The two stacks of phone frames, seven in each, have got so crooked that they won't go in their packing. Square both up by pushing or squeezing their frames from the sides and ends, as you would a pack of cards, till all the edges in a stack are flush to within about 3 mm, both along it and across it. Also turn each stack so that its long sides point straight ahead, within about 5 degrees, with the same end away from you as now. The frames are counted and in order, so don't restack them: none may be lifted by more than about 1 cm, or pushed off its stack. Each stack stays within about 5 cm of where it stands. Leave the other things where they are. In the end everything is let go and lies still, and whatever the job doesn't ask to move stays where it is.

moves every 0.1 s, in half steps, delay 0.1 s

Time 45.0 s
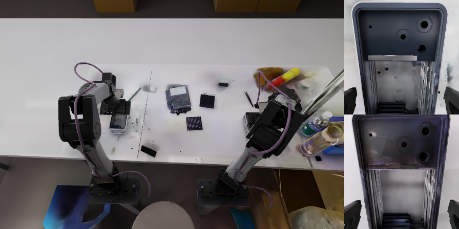C559 R598710358498599516600502496088 L429710378503599517600497499089

R498540498 L498536502
R498540498 L498534502
R500538500 L498534502
R500538500 L498534502
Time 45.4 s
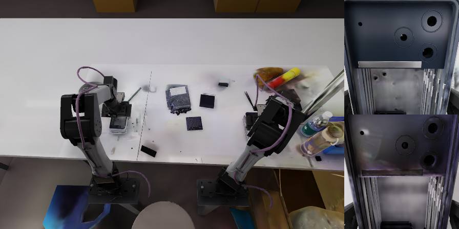C559 R598714358498599516600503496088 L429715378503599517600497499089

R500536500 L498532500
R500534498 L498530500
R500530498 L498526498
R498526496 L498522500
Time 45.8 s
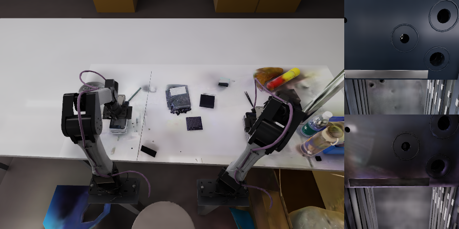C559 R598719358498599516600502496088 L429720377503599517600497499089

R498518508 L498514508
R497510520 L499506518
R499506544 L500502540
R506500562 L499496560
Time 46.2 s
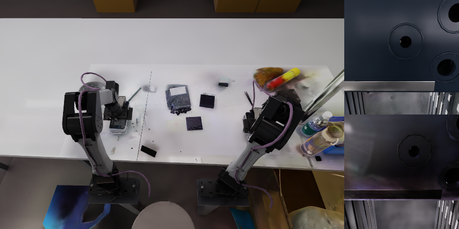C559 R596721359498599515600503497088 L429722379503599516600497499089

R509496554 L501492556
R506498540 L502494542
R502502528 L504498530
R502504528 L502500530
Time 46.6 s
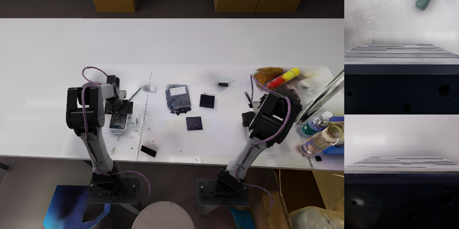C559 R598721369499599517600502497088 L429721389503598519600498499089

R502502528 L502500526
R503500522 L501500520
R503502518 L501500516
R503504516 L503502516
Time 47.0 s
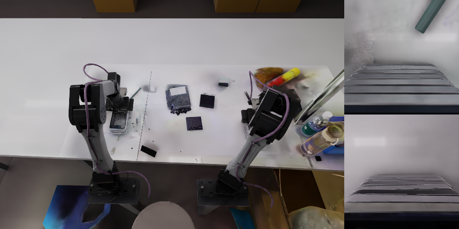C559 R598720372499599517600502497088 L429721392503598519600498499089

R501506516 L503504516
R501508516 L503504518
R503506512 L501502512
R502504506 L500500508
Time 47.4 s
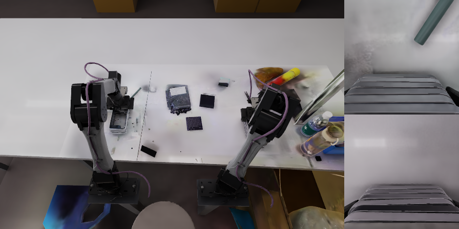C559 R598721375498599516600502497088 L429722395503598518600498499089

R502502502
R504500502
hold
hold
hold
